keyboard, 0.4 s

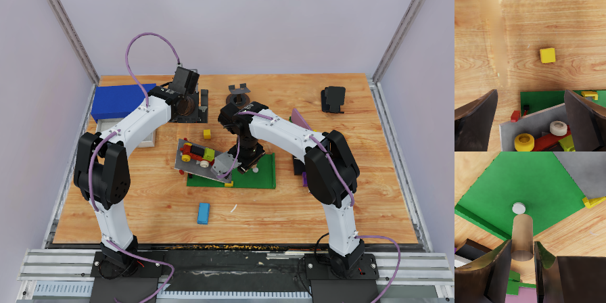R 61 871 504, -4 100 -2, -69 -1 72, 23. L -131 812 628, 8 80 60, 100 -4 -7, 69. Camera 958, -2 85 52, 100 2 0

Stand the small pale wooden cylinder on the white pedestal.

R> r1 w1 x23 L> a2 f15 w12 k2 q3
